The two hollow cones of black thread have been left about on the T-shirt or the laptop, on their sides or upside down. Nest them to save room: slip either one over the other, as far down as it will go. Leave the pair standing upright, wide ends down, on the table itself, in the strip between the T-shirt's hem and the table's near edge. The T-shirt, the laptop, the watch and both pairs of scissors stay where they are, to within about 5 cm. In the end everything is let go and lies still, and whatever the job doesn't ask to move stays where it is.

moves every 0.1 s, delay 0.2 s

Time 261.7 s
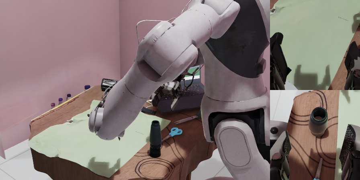C525 R524659550462560430411498546071e608623646 L481651530501536593599511494078e518564442

hold
hold
hold
hold
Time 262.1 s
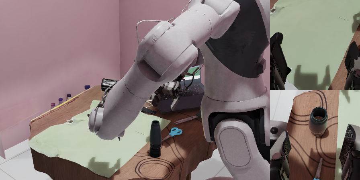C525 R524659550462560430411498546071e608623646 L481651530501536593599511494078e518564442

hold
hold
hold
hold
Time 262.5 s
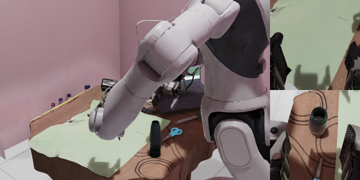C525 R524659550462560430411498546071e608623646 L481651530501536593599511494078e518564442

done
